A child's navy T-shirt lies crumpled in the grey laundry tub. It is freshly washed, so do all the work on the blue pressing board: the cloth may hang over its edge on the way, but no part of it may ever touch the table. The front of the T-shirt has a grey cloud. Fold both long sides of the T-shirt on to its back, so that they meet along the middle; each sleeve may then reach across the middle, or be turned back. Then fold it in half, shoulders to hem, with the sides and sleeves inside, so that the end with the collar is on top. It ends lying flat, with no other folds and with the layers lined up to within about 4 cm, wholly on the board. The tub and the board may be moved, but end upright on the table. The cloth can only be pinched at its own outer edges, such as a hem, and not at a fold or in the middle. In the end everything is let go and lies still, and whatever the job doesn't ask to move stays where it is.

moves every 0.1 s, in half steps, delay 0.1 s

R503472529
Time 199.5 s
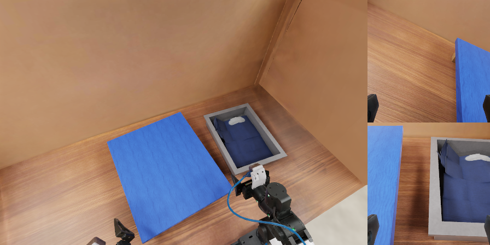C552 R561686330469535588594496535094 L435681278447523581573464558095

R509444558
R503436572493498497494
R490430572491492496494
R484444550494490498500
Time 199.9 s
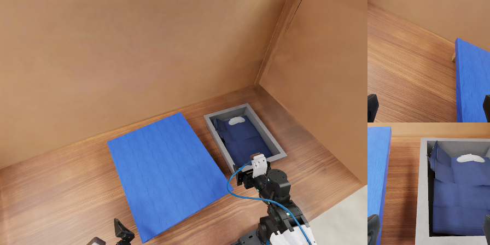C552 R563682339473541587595497531090 L435681278447523581573464558095

R484454554489494495490
R482460566480498492490
R479462582472500489485
R478470584470502488489
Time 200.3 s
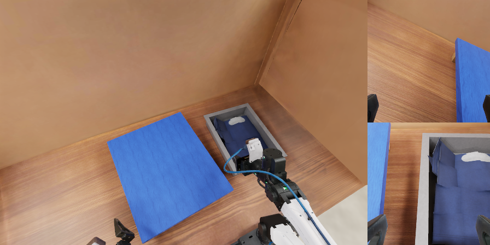C552 R561679349473555579594499533077 L435681278447523581573464558095

R480474585471502486485
R481466587473504487490
R481468589473504487485
R480470591472504489490
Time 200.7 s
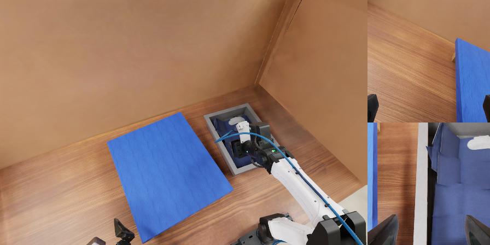C552 R558680361479575562594499533057 L435681278447523581573464558095

R480472587476506490485
R481474579481506492490
R482476566486506492495
R487476547495504496500
